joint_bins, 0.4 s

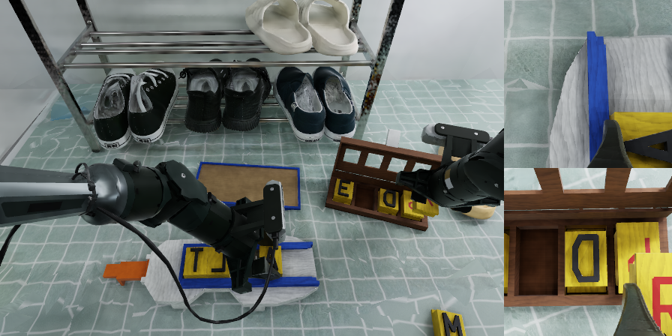R joints 14 87 -47 -29 29 54, 346 -279 93, 47 -16 -87, -32 -95 0, 36. L joints -32 97 -51 -60 37 103, 242 5 67, 2 -60 -80, -100 2 -5, 47. Camera 2 35 527, 69 0 -72, -1 -100 0

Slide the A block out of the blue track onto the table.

128 128 128 128 128 128 69 129 129 128 125 127 133 155
